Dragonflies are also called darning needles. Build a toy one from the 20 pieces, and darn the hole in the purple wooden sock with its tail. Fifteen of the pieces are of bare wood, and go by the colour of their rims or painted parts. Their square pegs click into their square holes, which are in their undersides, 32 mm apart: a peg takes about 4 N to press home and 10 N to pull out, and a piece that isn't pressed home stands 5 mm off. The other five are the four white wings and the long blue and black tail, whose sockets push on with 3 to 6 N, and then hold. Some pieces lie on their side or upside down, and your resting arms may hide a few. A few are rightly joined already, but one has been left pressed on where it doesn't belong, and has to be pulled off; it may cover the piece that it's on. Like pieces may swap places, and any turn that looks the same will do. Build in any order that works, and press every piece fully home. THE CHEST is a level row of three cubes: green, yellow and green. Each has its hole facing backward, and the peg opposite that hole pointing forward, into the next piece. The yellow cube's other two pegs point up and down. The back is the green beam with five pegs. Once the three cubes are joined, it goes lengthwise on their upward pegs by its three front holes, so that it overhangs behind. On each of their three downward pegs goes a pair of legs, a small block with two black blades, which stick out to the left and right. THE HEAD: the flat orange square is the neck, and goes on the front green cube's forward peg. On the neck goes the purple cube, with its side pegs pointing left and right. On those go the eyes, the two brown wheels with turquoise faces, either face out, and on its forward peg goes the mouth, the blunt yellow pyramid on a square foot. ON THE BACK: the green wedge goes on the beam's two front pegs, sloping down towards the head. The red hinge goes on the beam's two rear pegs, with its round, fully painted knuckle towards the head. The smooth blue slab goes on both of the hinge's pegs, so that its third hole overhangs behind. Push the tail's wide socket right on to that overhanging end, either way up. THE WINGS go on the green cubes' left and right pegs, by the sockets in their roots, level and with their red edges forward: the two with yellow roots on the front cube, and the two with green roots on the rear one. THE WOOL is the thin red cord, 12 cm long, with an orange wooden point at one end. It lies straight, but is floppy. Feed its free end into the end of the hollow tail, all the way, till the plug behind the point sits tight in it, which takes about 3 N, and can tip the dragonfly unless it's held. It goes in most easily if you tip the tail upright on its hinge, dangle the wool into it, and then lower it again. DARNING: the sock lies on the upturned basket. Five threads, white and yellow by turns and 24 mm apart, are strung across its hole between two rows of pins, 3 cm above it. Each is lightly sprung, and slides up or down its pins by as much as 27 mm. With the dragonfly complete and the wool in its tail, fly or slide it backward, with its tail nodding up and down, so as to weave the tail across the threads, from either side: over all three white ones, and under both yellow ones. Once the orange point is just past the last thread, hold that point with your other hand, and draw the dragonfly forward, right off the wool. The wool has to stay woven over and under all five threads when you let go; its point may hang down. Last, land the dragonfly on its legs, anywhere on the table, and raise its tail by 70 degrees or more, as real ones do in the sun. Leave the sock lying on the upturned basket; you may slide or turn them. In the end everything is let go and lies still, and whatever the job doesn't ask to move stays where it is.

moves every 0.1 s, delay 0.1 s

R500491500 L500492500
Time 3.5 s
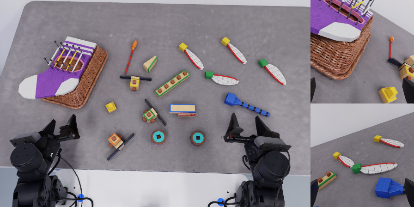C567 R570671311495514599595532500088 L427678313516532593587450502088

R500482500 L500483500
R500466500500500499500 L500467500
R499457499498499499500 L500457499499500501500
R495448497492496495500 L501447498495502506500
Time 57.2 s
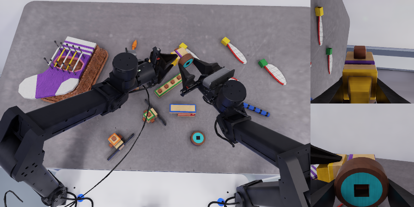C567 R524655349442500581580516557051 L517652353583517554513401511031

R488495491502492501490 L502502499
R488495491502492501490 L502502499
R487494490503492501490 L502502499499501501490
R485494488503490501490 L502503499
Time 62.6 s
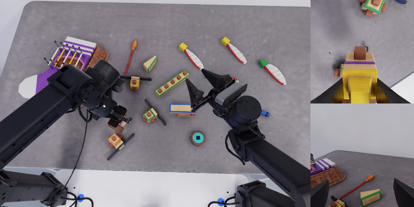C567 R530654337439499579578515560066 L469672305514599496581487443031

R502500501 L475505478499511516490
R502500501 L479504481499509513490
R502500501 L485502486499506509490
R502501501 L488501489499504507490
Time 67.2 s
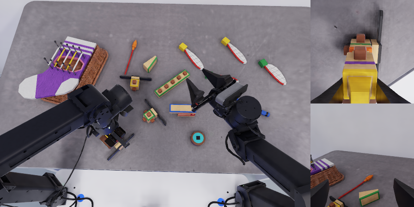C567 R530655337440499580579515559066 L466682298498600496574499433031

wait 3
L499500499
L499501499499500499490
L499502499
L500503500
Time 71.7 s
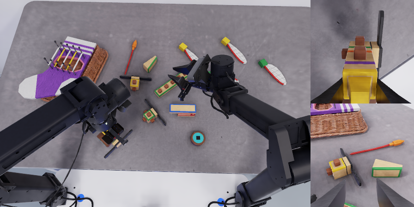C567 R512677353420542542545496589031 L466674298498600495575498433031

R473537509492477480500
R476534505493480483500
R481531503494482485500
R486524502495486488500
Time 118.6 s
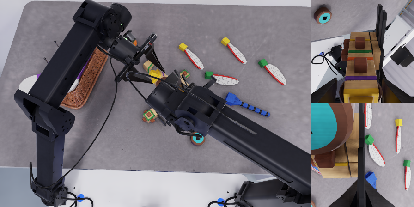C567 R527651320524572566563437545004 L505644331577551462564438546045

L493502498498499503512
L493501499498499503507
L493500499498499503500
L493501498498499503500
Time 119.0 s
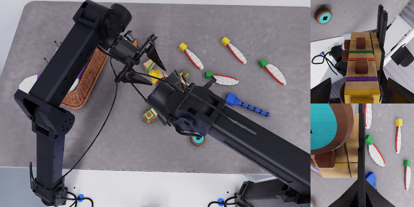C567 R527651320524572566563437545004 L505644331577551462564438546057

L493502498498499503500
L487497502498499503500
L482493504500496501500
L483494502500497501500
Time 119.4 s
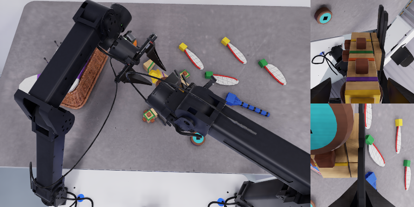C567 R527651320524572566563437545004 L502643332578551464562437547057

L488496499
L493499497498499502500
L494499497498499502500
L494498497
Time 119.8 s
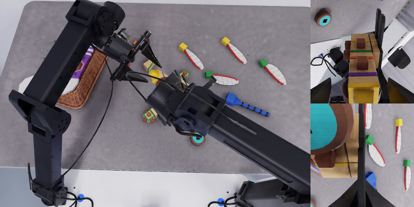C567 R527651320524572566563437545004 L501643333579551465562437547057

L494498497
L494498497498499502500
L494498497498499502500
L494498497498499502500
L494499497498499502500
L494499497498499503500
L495499498
L495500498
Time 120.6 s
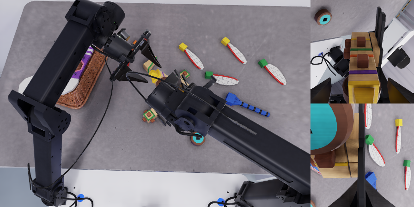C567 R527651320524572566563437545004 L501642333579551465562437547057

L495501498
L495502499
L495502499
L495501499
L495502499
L495502499
L495502499
L495502499
L495502499
L496501499
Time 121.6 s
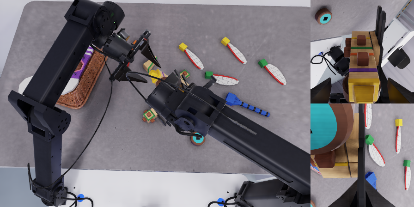C567 R527651320524572566563437545004 L501642332578551464562438548057

L497501500
hold
hold
hold
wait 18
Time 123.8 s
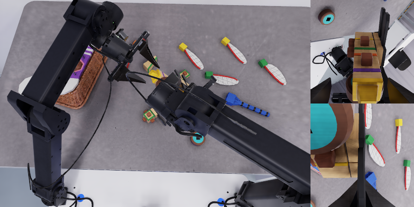C567 R527651320524572566563437545004 L500643332578552464563439548057

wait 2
L503500499500501499500
L506499497499503499500
L512499495498505498500
L516500494498504496500
L512501496498503497500
L506501499
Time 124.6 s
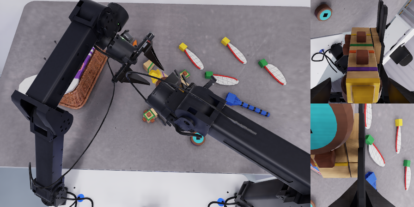C567 R527651320524572566563437545004 L504643330577550461563438546057

L503501500
L502501500
L503500500
L503500500
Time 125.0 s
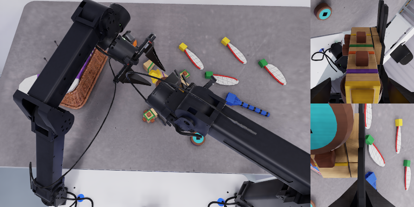C567 R527651320524572566563437545004 L504643330577550461563438546057

L502500501
L502500500
L502500500
L502500500
L502500500
L502500500
L502500500
L502500500
L502500500
L502500500
L502500500
L502501501
hold
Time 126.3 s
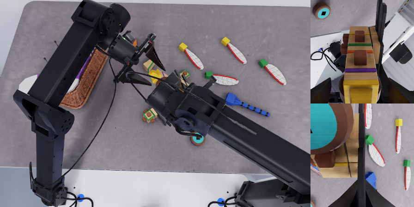C567 R527651320524572566563437545004 L504643330578549461563438546057

hold
hold
L501500499499500500512
L501500499499500500512
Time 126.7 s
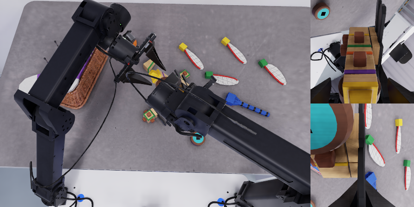C567 R527651320524572566563437545004 L504643330578549460563438546065

L500500500500500500507
hold
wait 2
L493496503
L488493505501497499500
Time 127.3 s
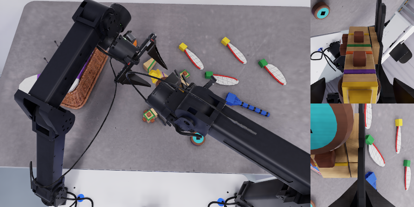C567 R527651320524572566563437545004 L504643330578549460563438546068

L490493504501497499500
L495494501
L500498499
L500498499
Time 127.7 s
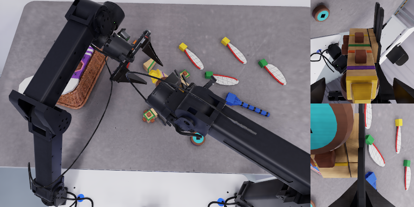C567 R527651320524572566563437545004 L502642332579549463561437548068

L500498499
L500498499
L500497499
L500497499
L500497499
L500497499
L500497499
L500497499
L500498499
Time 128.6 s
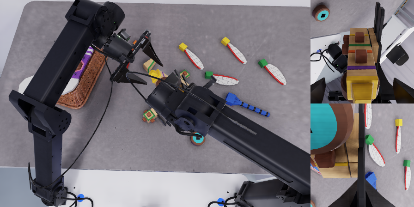C567 R527651320524572566563437545004 L501641332579549463561437548068

hold
hold
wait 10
L504502498500501500500
L509505497499502500500
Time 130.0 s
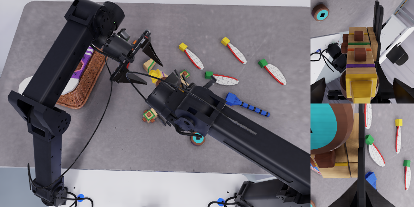C567 R527651320524572566563437545004 L502641331579548463561437547068

L513508495
L513510495499502501500
L511509497
L509507498499501501500
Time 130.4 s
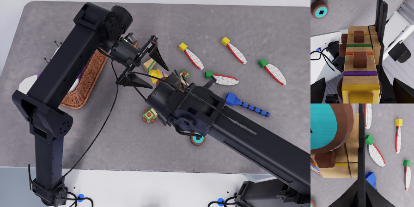C567 R527651320524572566563437545004 L507644329578548460562437547068

L505506500
L504506500500501502500
L505507500
L506508499499501502500
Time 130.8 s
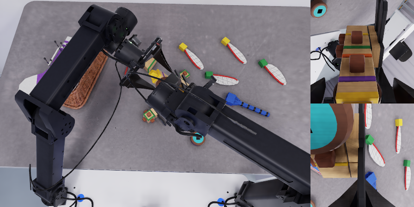C567 R527651320524572566563437545004 L509644328577548459563438546068

L506509499
L505509500
L503506501
L500503502
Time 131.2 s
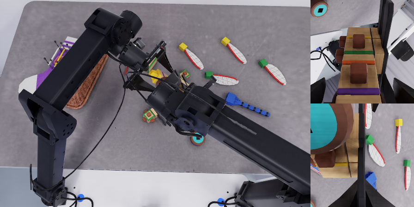C567 R527651320524572566563437545004 L511646327577548458564439546068

L499503502500501501460
L499503502500501501460
L499504501500500501462
L499504501500500501481
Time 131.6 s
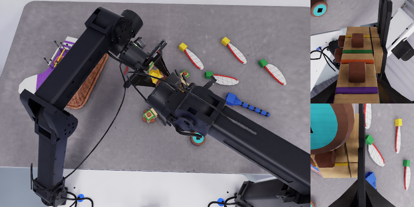C567 R528651320525571566563437545004 L511646327577548457564439546031

L500503502501500501486
L499502502501500501486
L500502502501500501486
L500502502
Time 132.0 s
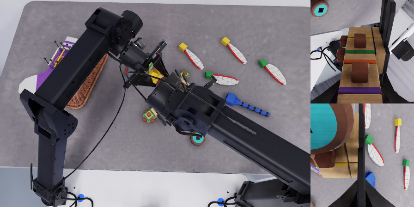C567 R527651320524571566563437545004 L511646327576549457564439546031

L500503502
L500503502
L500503502
L500503502
L500503502
L500503502
L500502502
L500503502
L500503502
L500503502
L500502502
L500502502
L500502502
L500502503
L500502502
L500502502
L500503503
L501502503
L501502502
L500502502
L500502502
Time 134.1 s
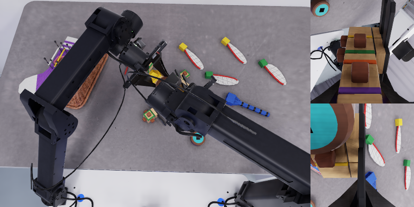C567 R527651320524572565563437545004 L511646327576549457565439546031

L500502502
L500502503
L500502503
R500500500500500500523 L500502502
R500500500500500500523 L500502502
R501500501500500500516 L500502502
R502499501
R503500501
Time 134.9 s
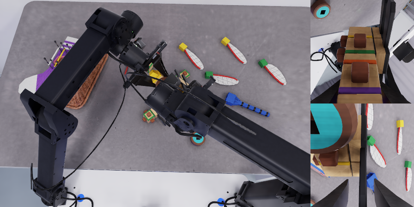C567 R526651320523572566563438546026 L511647327576550458565439546031

R503500501
R503500501
R501493494
R499486487
R498480481
R499477478500502498500
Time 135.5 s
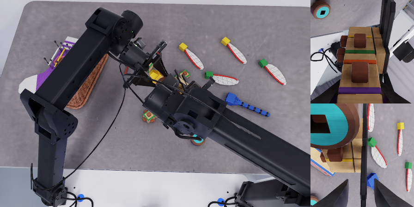C567 R524646315520572566564439547026 L511647327576550458565439545031

R501479480500503497500
R503482484501503497500
R505491492501503497500
R506496498501502497500
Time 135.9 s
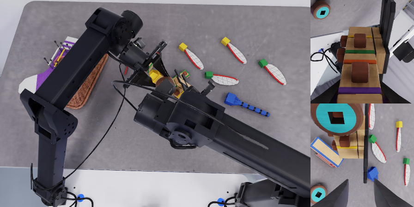C567 R522639309521573566564439547026 L510647327576550458565439545031

R505499502501502497500
R505499502501502497500
R505500502501502498500
R505500502
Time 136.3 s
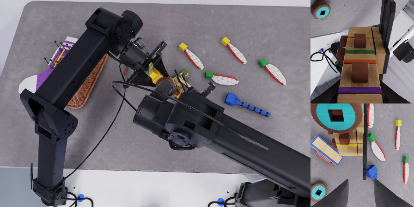C567 R522639309522573565564439547026 L511647327576549458565439545031

R505500502
R505499502
R505499502
R504499502
R504499502
R505499502
R505499502
R505499502
R505499502
R505499502
R505499502
R504500502
R503500501
hold
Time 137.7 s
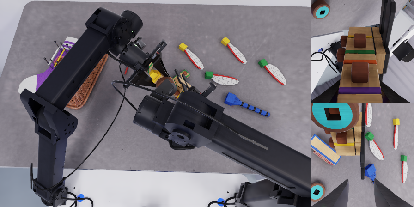C567 R523639309523572566564438546026 L511647327576549458565439546031

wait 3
R509501500498502502500
R516502499496503504500
R527505497492505509500
R534508495489506512500
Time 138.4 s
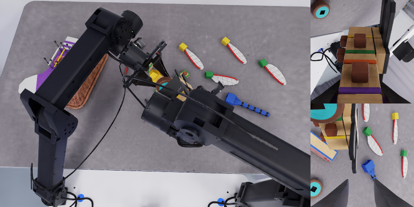C567 R532640309523577560571445544026 L511647327576549458565439545031

R540514496487508517500
R540519498486509519500
R531529504489507523500
R522537509493505525500
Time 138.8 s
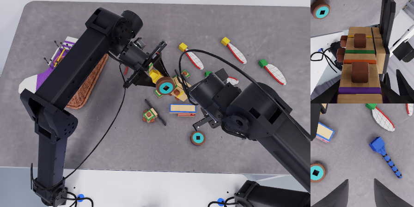C567 R548646308513588546586467538026 L511647327576549458565439545031

R509538515498502523500
R501535518501500521500
R496528517503499517500
R495521515503499514500
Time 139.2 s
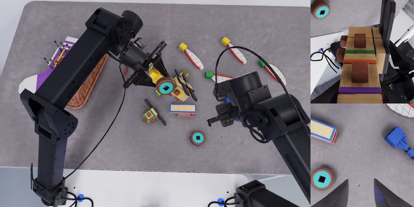C567 R554662312495590543594490533026 L511647327576549458565439545031

R494512512503498510500
R495507509503498507500
R495501506503498504500
R495498504502498503500
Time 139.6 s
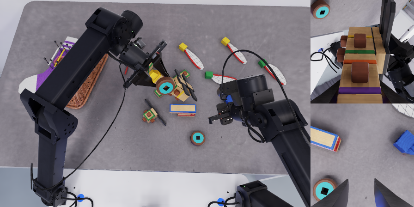C567 R554666315488589544595497532026 L511647327576549458565439545031

R495497503502498502500
R496498502501498502500
R496498502501498502500
R496498502501498502500
R496498502501498502500
R496498502501498502500
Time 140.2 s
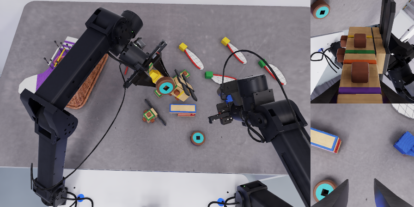C567 R554666315487589545595498532026 L511647327576549458565439545031

R497498502
R498498501
R499499501
hold
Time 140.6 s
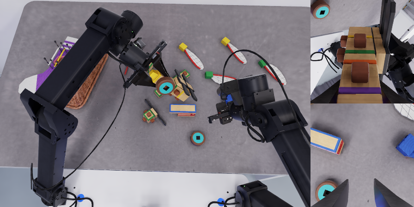C567 R553666315486588545594498533026 L511647327576549458565439545031

hold
R499499500500499500505 L499499498503498500490
R499499500500499500505 L498498495506496500490
R493504498503498501500 L497493492512492500490
R486510496505497503500 L496491490516489501490
R475518493510495505500 L495491490521485501490
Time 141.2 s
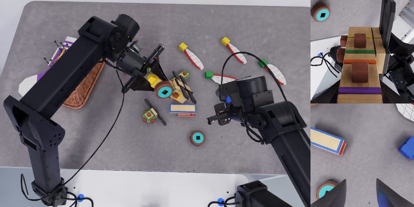C567 R551668314483587547593499537031 L509646323579553469562434544031

R467522492513493507500 L495491490523483501490
R459526495517492509500 L496490493522484501490
R453529498520491510500 L496490496520485500490
R450529498521491511500 L496493499516487500490
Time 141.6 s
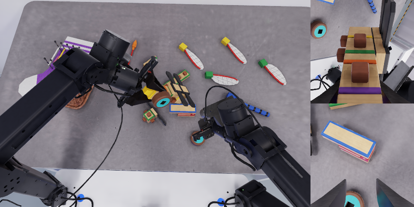C567 R533683309466573559586499551031 L506643316581559498555425535031

R449526498521492512500 L497493501514489500490
R455521498519493512500 L498493503511492500490
R462516497517494512500 L498494504508494500490
R471509502513497510500 L498495506506495500490
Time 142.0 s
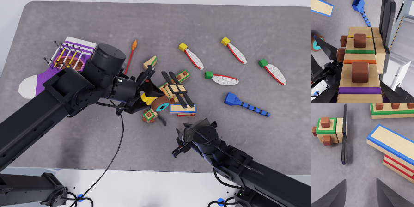C567 R518695306451556567580497561031 L505643315580559509554422532031

R478506508509499508500 L499495506504496500490
R486502510505501505500 L499495505504497499490
R491501508503501503500 L499495505503498499490
R496499505 L500495505503498499490
